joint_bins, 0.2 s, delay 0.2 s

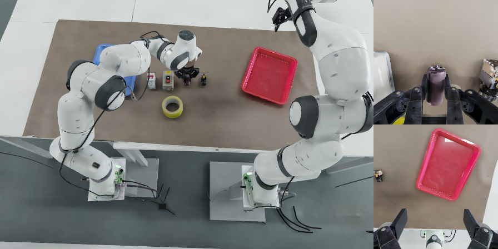R joints 0 0 -1 -86 -1 85 -1, 547 -411 386, -3 -1 -100, 2 -100 1, 88. L joints -29 29 -16 -101 7 129 -49, 514 4 20, -3 -2 -100, 10 -99 1, 30. Camera -183 -6 1142, 35 0 -94, 4 -100 2

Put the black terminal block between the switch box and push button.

128 128 128 128 128 128 128 253 128 128 128 129 127 127 128 15
